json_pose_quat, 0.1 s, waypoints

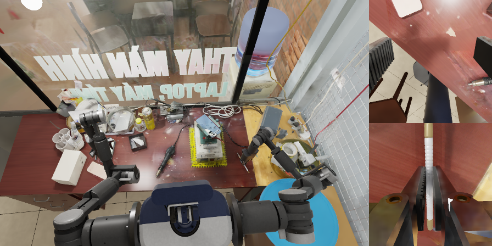R 386 -407 42, 0 0 -100, 30 -95 0, 6. L 448 422 259, -6 2 -100, 66 -75 -6, 75. Camera -91 -10 1426, 51 -2 -86, -9 -100 -3
{"right": {"position": [0.386, -0.407, 0.042], "rotation": [0.000, -0.989, -0.151, 0.000], "gripper": 0.006}, "left": {"position": [0.448, 0.422, 0.259], "rotation": [0.021, -0.935, -0.354, 0.024], "gripper": 0.075}}

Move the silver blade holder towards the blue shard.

{"right": {"position": [0.387, -0.423, 0.036], "rotation": [0.001, -1.000, -0.024, 0.001], "gripper": 0.000}}
